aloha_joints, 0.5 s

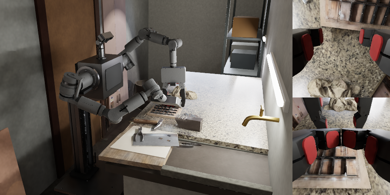R joints 159 -100 53 56 80 -73 134, 478 148 56, -2 88 -47, 100 2 0, 1. L joints 143 -98 -97 -48 2 -76 -108, 476 222 35, 5 1 -100, -100 -8 -6, 106. Camera 936 -1679 798, -32 88 -34, 94 34 0
[2.489, -1.706, -1.696, -0.839, 0.039, -1.321, -1.890, 1.00, 2.779, -1.751, 0.927, 0.970, 1.396, -1.276, 2.332, 0.01]

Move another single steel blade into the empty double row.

[2.493, -1.711, -1.694, -0.841, 0.044, -1.322, -1.885, 1.00, 2.787, -1.759, 0.931, 0.932, 1.403, -1.270, 2.302, 0.00]
